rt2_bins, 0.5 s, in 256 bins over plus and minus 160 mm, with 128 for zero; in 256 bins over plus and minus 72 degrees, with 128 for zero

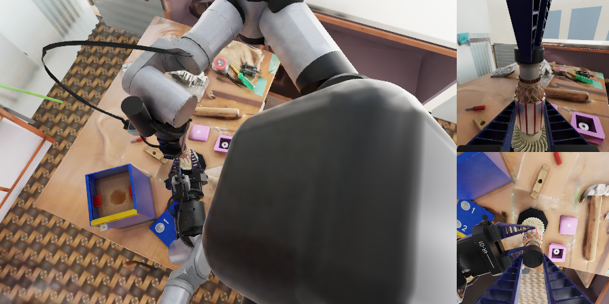R 328 -181 213, 11 2 -99, 17 -98 0, 31. L 330 -184 137, 42 -91 0, -91 -42 1, 38. Camera 131 17 889, 9 -31 -95, -96 -29 0

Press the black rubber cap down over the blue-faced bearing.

0 128 128 127 128 128 127 137 128 128 128 128 128 128 255
